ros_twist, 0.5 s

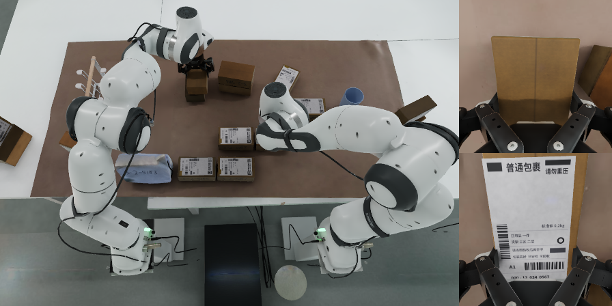R 364 -136 31, -2 -3 -100, -100 2 2, 79. L 641 155 85, -1 0 -100, 3 -100 0, 88. Camera -140 10 1135, 37 1 -93, -1 -100 -1

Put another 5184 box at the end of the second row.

right_twist: {linear: {x: 0.000, y: 0.000, z: 0.000}, angular: {x: 0.00, y: 0.00, z: 0.00}}
right_gripper: {position: 0.038}
left_twist: {linear: {x: -0.001, y: 0.000, z: 0.000}, angular: {x: 0.00, y: 0.00, z: 0.00}}
left_gripper: {position: 0.088}
